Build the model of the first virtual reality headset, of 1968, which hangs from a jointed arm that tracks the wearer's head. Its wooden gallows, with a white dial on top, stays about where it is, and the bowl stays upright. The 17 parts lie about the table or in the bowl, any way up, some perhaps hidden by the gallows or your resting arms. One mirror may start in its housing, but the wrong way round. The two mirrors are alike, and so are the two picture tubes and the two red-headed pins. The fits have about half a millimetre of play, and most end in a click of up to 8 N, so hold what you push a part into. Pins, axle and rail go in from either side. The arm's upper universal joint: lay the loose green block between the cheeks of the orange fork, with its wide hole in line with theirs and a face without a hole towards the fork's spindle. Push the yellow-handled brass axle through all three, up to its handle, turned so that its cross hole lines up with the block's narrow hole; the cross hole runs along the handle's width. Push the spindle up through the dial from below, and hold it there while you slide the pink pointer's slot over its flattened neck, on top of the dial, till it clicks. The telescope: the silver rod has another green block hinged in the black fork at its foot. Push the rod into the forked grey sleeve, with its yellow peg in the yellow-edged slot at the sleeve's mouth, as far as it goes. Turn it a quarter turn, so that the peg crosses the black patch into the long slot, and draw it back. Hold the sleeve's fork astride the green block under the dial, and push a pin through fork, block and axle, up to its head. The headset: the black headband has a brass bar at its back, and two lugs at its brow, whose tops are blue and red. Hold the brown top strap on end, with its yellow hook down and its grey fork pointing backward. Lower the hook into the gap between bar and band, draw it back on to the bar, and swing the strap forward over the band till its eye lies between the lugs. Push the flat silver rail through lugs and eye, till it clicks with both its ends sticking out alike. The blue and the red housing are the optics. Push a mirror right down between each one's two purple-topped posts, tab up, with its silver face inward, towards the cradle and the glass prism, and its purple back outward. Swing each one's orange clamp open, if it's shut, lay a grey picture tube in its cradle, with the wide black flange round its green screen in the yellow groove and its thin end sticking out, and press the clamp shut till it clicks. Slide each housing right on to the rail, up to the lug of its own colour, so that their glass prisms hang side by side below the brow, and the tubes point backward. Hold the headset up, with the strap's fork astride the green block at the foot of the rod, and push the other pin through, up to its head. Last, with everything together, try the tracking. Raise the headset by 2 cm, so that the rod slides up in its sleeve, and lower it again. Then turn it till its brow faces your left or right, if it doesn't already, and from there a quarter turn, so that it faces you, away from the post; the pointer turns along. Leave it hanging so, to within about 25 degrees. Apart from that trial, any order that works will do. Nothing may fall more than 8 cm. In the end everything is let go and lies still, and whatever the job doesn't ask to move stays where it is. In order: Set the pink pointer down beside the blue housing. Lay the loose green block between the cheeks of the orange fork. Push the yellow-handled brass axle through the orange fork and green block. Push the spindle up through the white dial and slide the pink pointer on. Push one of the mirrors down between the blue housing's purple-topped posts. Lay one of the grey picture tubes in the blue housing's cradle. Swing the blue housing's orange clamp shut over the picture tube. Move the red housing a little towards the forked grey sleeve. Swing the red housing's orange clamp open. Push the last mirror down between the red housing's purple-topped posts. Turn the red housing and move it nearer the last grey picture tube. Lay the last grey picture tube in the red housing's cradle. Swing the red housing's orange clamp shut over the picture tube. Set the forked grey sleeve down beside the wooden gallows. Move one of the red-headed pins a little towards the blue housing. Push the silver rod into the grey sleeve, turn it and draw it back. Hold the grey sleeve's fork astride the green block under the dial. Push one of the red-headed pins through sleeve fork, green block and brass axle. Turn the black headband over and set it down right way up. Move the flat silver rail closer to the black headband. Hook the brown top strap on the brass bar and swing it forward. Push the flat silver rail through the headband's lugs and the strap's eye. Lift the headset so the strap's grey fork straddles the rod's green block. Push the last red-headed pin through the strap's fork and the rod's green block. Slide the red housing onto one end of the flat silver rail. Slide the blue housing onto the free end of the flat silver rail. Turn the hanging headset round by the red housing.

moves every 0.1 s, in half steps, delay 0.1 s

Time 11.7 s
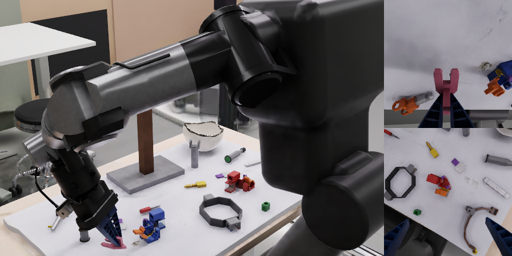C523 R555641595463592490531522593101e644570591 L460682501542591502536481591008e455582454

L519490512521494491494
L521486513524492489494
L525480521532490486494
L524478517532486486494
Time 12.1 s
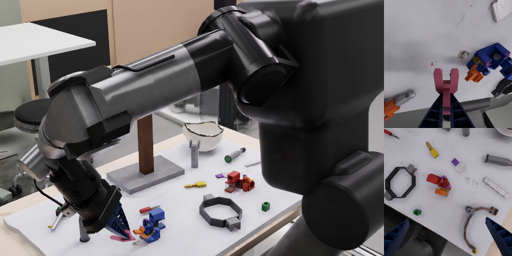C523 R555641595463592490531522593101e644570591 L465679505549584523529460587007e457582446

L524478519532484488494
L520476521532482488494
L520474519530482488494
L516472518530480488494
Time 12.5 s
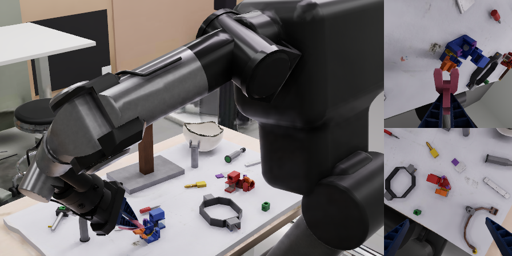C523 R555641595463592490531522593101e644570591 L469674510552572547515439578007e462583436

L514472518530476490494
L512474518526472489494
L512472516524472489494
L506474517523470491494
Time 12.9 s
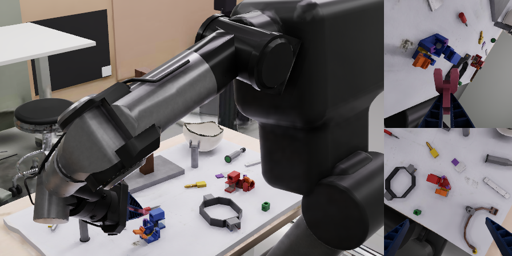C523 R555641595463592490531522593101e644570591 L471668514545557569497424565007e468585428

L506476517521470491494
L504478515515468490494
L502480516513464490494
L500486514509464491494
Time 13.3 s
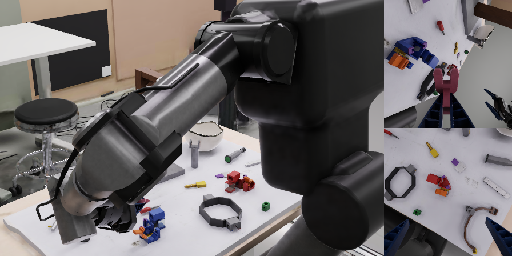C523 R555641595463592490531522593101e644570591 L471664517533546583481418553007e475587421

L500490512507464491494
L498494512501464490494
L501500510498462488494
L503506508491464489494
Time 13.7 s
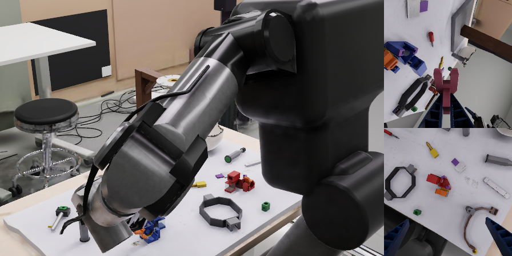C523 R555641595463592490531522593101e644570591 L471662520509542590461418542007e485589414

L507512509487466488494
L511516509483470488494
L517520508482472486494
L514512504489486491494
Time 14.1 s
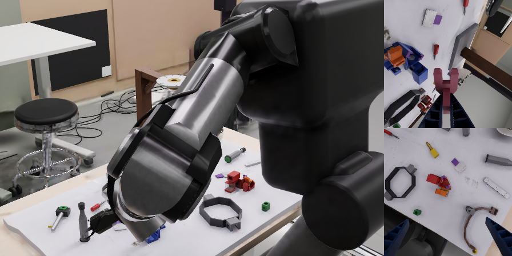C523 R555641595463592490531522593101e644570591 L471666521494552585446426540007e488589412

L516512504489492491494
L513518506483488490494
L519516508483490490494
L521516507483492490494
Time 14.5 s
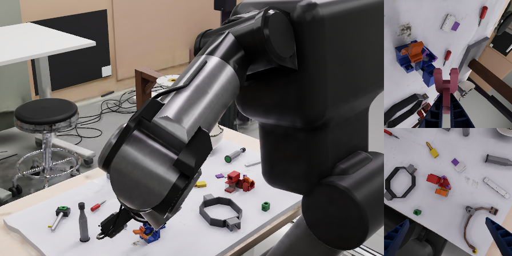C523 R555641595463592490531522593101e644570591 L475670521490563577436436543007e483587414

L521518507481494490494
L523518507481496490494
L517510508489498493494
L517510506489498493494
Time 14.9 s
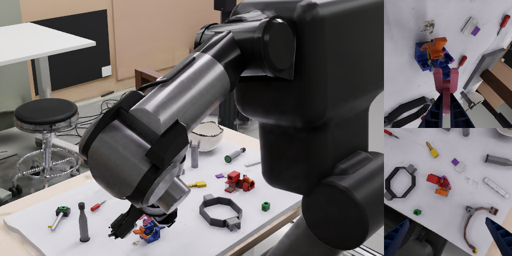C523 R555641595463592490531522593101e644570591 L479674522491572569430447547007e476586419

L522514505485498490494
L525514507483500488494
L519510507487500490494
L519510507487502492494
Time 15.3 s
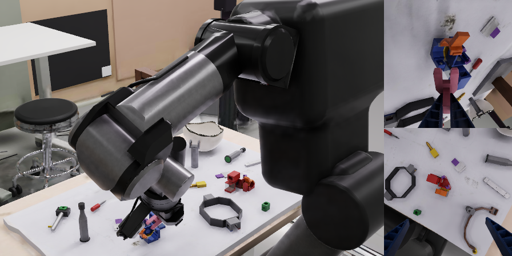C523 R555641595463592490531522593101e644570591 L482677522496579561426457551007e471586424

L524512505485502490494
L527510508485504488494
L523510507487504490494
L523510507487504490494
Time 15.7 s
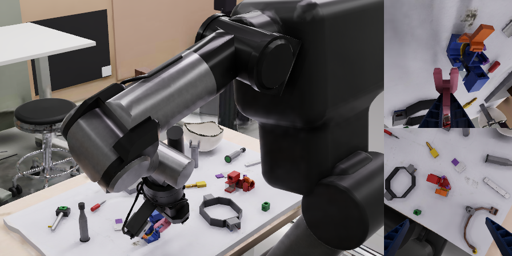C523 R555641595463592490531522593101e644570591 L488680522503586551424470557007e466587431

L526512505485504488494
L525510507485506488494
L521508507487506490494
L520506505489506491494
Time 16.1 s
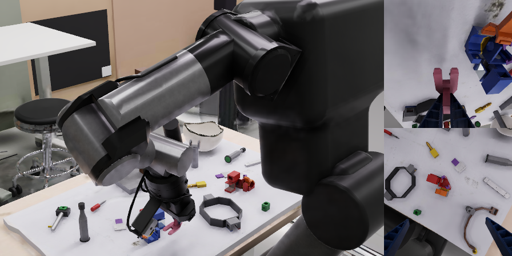C523 R555641595463592490531522593101e644570591 L493682522513590541424483562007e463588438

L520508503489506491494
L518508504491506493494
L517506506491504493494
L516504504491504493494
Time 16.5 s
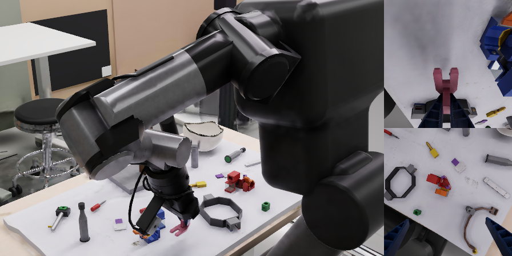C523 R555641595463592490531522593101e644570591 L497684522520592533425492566007e461588443

L512504504495504495494
L506508503
L504510501498502498494
L502510502
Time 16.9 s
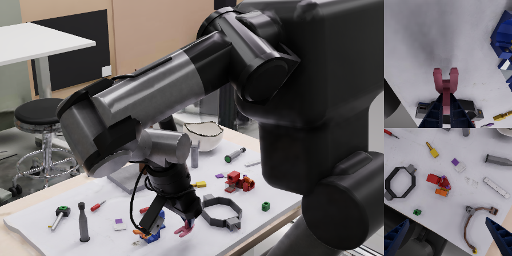C523 R555641595463592490531522593101e644570591 L499685522523593530427496568007e460589446

L501510504498500498494
L504510502
L504510502
L502510502498502498494
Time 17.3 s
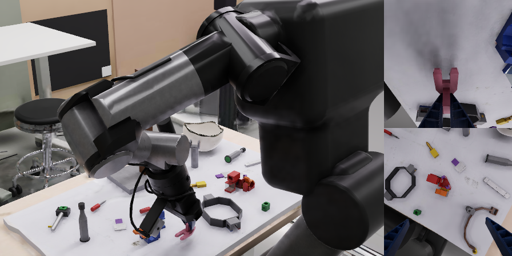C523 R555641595463592490531522593101e644570591 L500687523524593529427497568007e460590448

L502510500
L502508502
L504508502
L504510502498500500494
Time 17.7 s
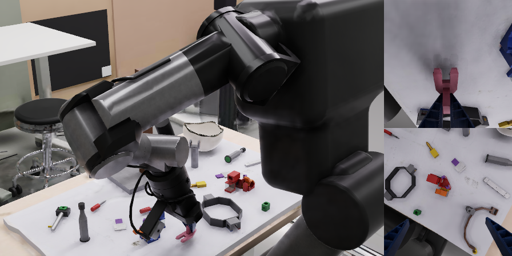C523 R555641595463592490531522593101e644570591 L500689523525593528427499569007e460591449

L504512501
L502510500498500498494
L500506502
hold
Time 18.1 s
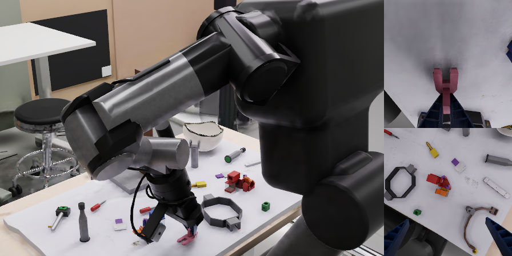C523 R555641595463592490531522593101e644570591 L501691523526593527427500569007e460592449

hold
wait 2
L500502500
L500506500
L500508500
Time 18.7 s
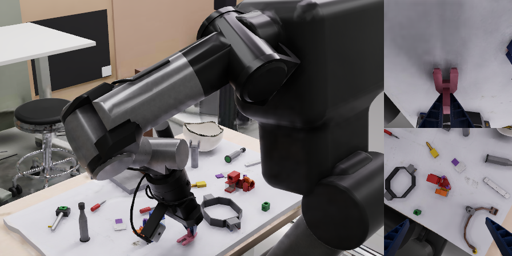C523 R555641595463592490531522593101e644570591 L501691523526593527427500569007e460592450

L502508500
L500506500
L500500500
hold
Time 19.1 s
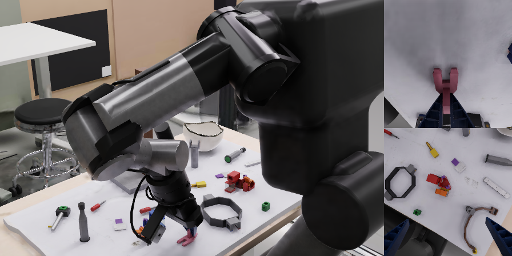C523 R555641595463592490531522593101e644570591 L501692523526593527427500569008e461593450

L500498500
hold
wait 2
R500500500500500500460 L500500500500500500514
R500500500500500500460 L500500500500500500512
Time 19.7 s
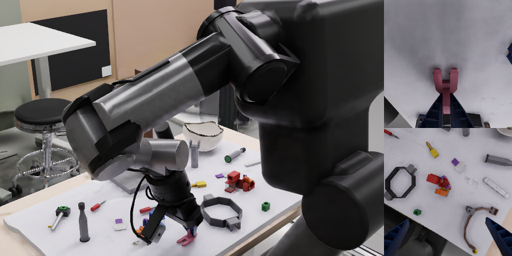C523 R555641595463592490531522593088e644570591 L501692523526593527427500569009e461593450

R500500500500500500460 L500500500500500500509
R500500500500500500470
R500500500500500500482
R500500500500500500494
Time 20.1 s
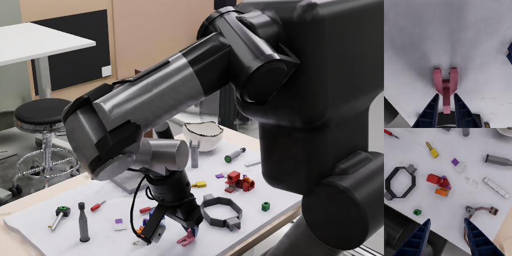C523 R555641595463592490531522593042e644570591 L501692523526593527427500569019e461593450

hold
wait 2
L498492498
L497484496
L493482495
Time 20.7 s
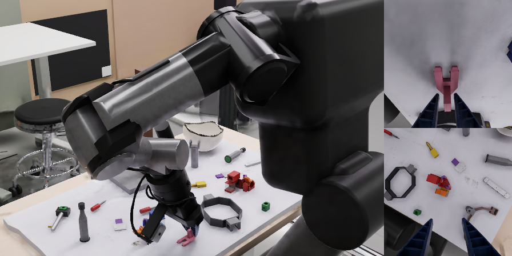C523 R555641595463592490531522593039e644570591 L501690523526593527427500569019e460592450

L492484497
L494486497
L496486498
L494488497
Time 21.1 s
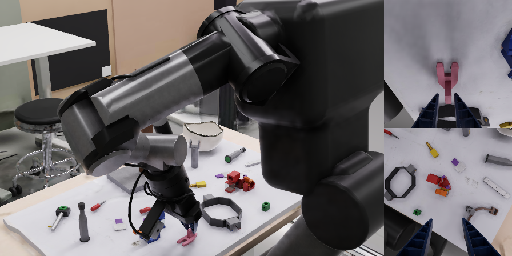C523 R555641595463592490531522593039e644570591 L500687522526593527427500569019e459589449

L494490499
L496490499
L496488499
L494490499
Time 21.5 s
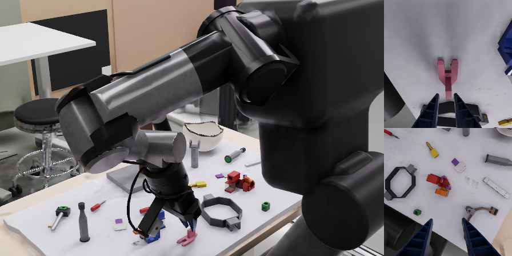C523 R555641595463592490531522593039e644570591 L499686521526593527427500569019e459588448

L494490499
L496490499
L496490499
Re498492504 L496490499
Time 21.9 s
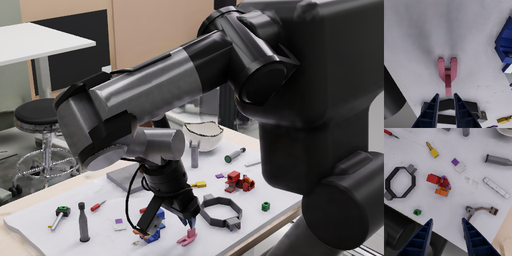C523 R555641595463592490531522593039e644570591 L499684521526593527427500569019e458586447

Re498492504 L496490499
L496490499
L496492499
L496494501
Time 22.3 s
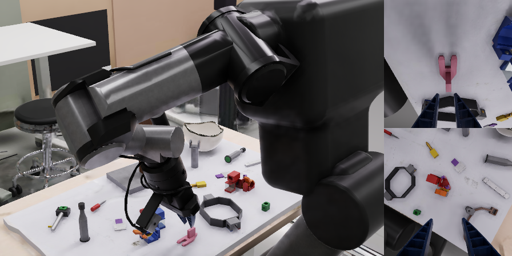C523 R555641595463592491530522593039e644569591 L498682520526593527427500569019e458585447

L498498502
hold
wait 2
L491500493500496500500e501498490
L473504472496482499500e508492469
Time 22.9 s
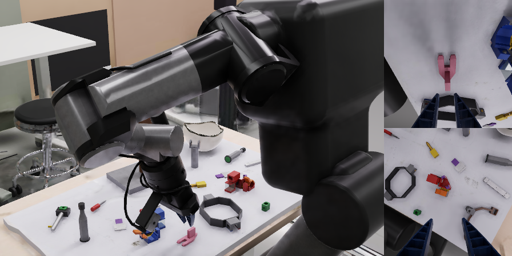C523 R555641595463592490531522593039e644569591 L497682520526593527427500568019e458584444

L451510441488466500500e515486443
L433512413483454504500e524476426
L421512389479448507500e529462419
L420508369477448509500e530452423
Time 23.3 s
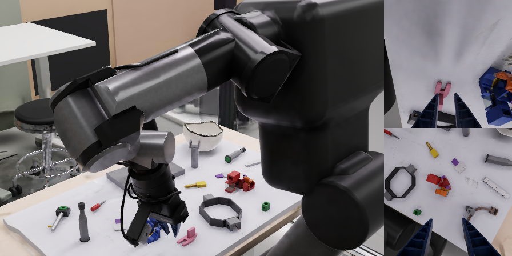C523 R555641595463592490531522593039e644569591 L484684504515596524409504542019e462579433

L424500367476452511500e529444433
L437496377478462511500e525444449
L454492401483472508500e519454464
L474494436489484505500e513470479
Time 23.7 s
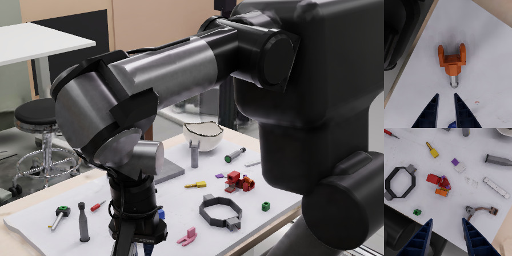C523 R555641595463592490531522593039e644569591 L471683480503599512401501514019e466570423

L491496475496494501500e505488493
L501500496
hold
hold
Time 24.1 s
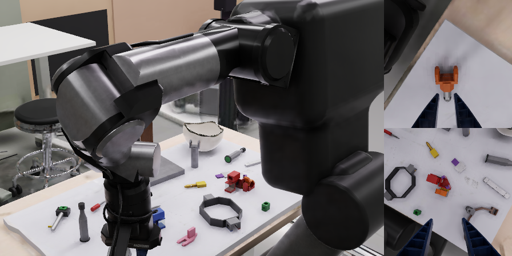C523 R555641595463592490531522593039e644569592 L469682478501599510401500512019e467567421

hold
R500502500e498500502
R498504498498498500500e496504503
R498508498498494500500e496510503
R497512496496492501500e494516503
R493516491494490501500e492520501
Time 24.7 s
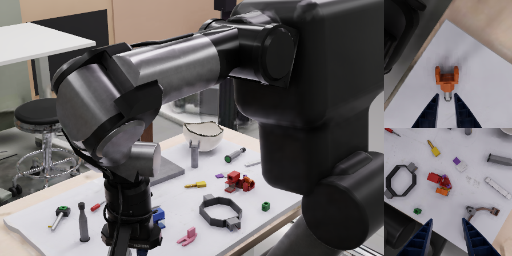C523 R555643594463592487527524593039e643571592 L470683478502599510401500512019e467567421

R491520489494486501500e490524503
R488522484494484503500e488528502
R486526480491482505500e486532502
R485530476489478507500e482536502
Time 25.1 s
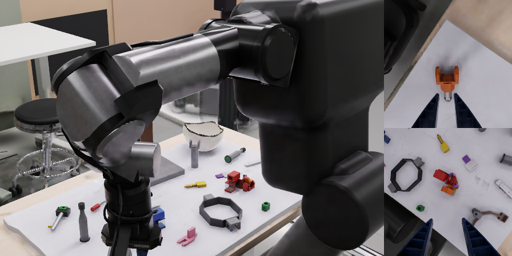C523 R554647592464591480518528594039e641575592 L470683477502599510401500512019e467567421

R484532470487476506500e477538505
R481534463487472506500e471540506
R475534458487468508500e467542508
R472534452486466512500e463544507
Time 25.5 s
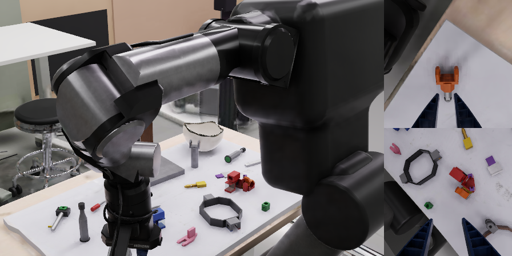C523 R551654585465587465498537593039e637583593 L470683477502599510401500511019e467567421

R471536446486462514500e459542507
R471536440486460514500e450542510
R470534434486456514500e444540509
R471530430486454516500e438538510
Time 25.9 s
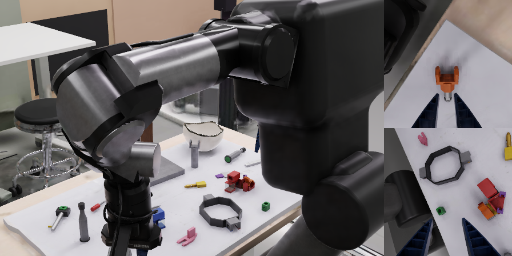C523 R545662572470578445464544582039e627592595 L470683477502599510401500511019e467567421

R473528428486452518500e436536510
R477528428486450518500e432532509
R481528427488448519500e426528509
R485526429489448521500e425522506
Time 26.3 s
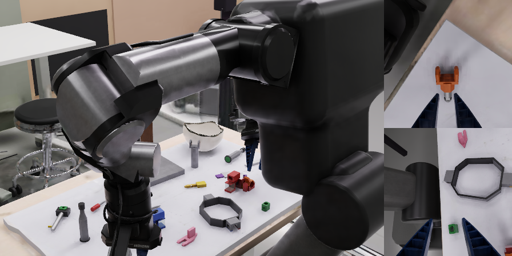C523 R541668557483569429432544559039e613598596 L470683477502599510401500511019e467567421

R488524434489448521500e423518506
R495522441489446521500e419514504
R499522447491446521500e417508501
R504522456491446521500e417502501
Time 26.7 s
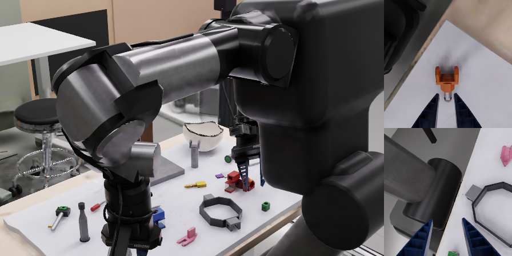C523 R540672546499562422411536529039e600601597 L470683477502599510401500511019e467567421

R509522465493446519500e417498499
R511522477496448518500e420494496
R512522487496448518500e422490494
R512522500498450518500e424486492
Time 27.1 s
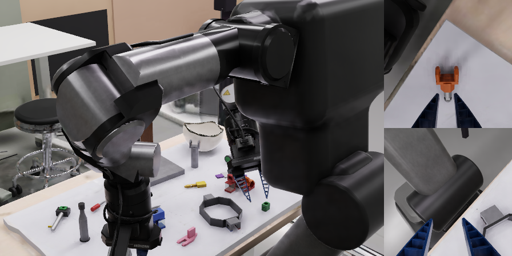C523 R543677539520559422403522491039e585601597 L470683477502599510401500511019e467567421

R511520509500452516500e431482491
R510518519500454516500e433480489
R507516527500456514500e437478488
R504514535502460512500e441478486
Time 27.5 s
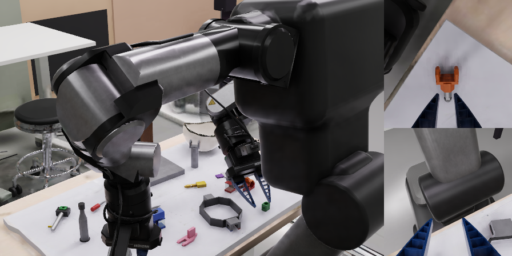C523 R546682542540562432411509455039e570597594 L470683477502599510401500511019e467567421

R499510538502462512500e445478485
R499506542503464510500e449478485
R494504544503466508500e454478484
R492502543503470508500e460480485
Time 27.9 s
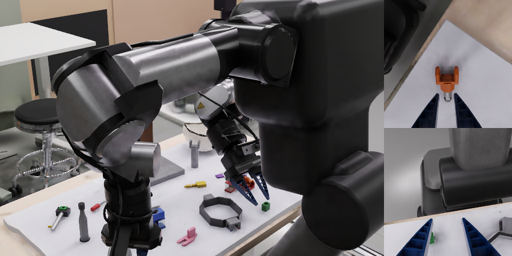C523 R546684550551566444425502434039e560593592 L470683477502599510401500511019e467567421

R491500541503474508500e465480487
R491498539505478507500e471482488
R489498535505480505500e475484489
R490496527501484504500e479488489
